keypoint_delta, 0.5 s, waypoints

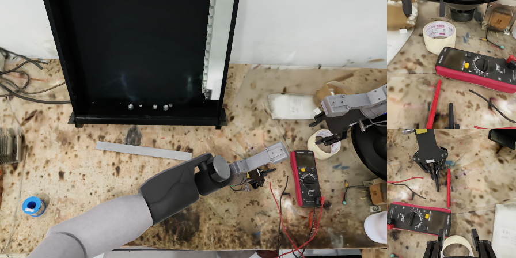R 407 709 332, -40 91 -6, -16 -1 99, 44. L 281 842 252, 69 69 23, 31 1 -95, 9. Camera 860, 8 90 42, 100 -9 0

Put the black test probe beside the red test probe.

R500500500501500495499500504 L500501501504499489497499510
